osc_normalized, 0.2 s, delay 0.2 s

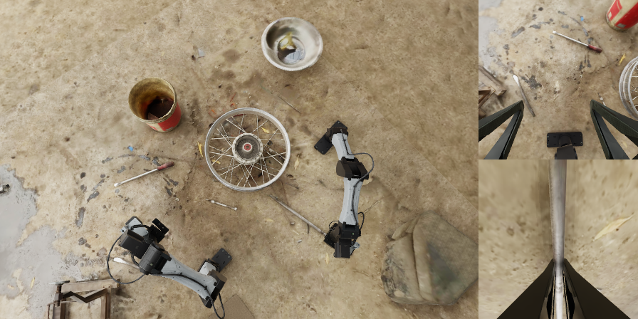R -311 -39 23, -8 7 -99, -10 99 8, 14. L 274 478 311, 49 -2 -87, -1 -100 2, 98. Camera 9 249 1465, 17 -18 -97, -73 -68 0

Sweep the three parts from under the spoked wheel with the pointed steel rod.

[0.012, -0.047, 0.001, -0.057, 0.001, -0.067, 0.84, 0.000, 0.000, 0.000, 0.000, 0.000, 0.000, -1.00]
